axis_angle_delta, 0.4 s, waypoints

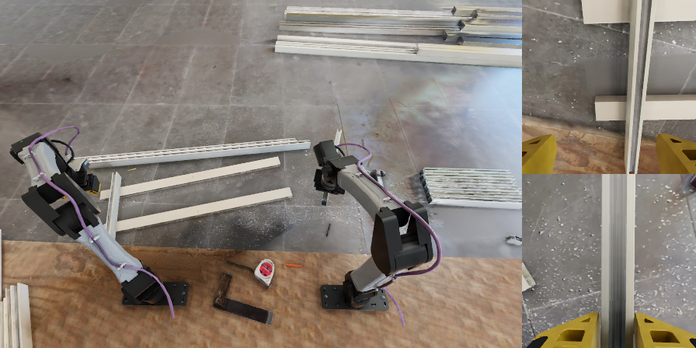R 341 -253 123, 37 -15 -92, -28 -96 4, 18. L 293 590 141, -1 -1 -100, 23 -97 1, 62. Camera -156 -41 910, 57 3 -82, 2 -100 -2

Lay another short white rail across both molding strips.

right position: -5.4 13.2 -3.2; rotation: 0.06 -0.04 1.00 30.2; gripper: 0.0
left position: 0.0 0.0 0.0; gripper: 6.2
